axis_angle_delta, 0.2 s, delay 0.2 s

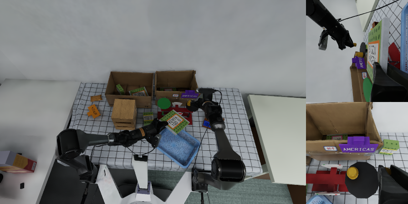R 390 -290 230, 72 1 -70, 4 -100 3, 12. L 227 -92 221, 51 -83 -23, -23 12 -97, 9. Camera -155 -40 1026, 54 3 -84, 7 -100 2

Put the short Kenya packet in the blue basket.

right position: 0.4 1.8 -2.2; rotation: 0.54 0.54 0.65 2.7; gripper: 0.5
left position: -2.1 -0.2 -9.5; rotation: 0.53 0.84 0.14 24.1; gripper: 0.0
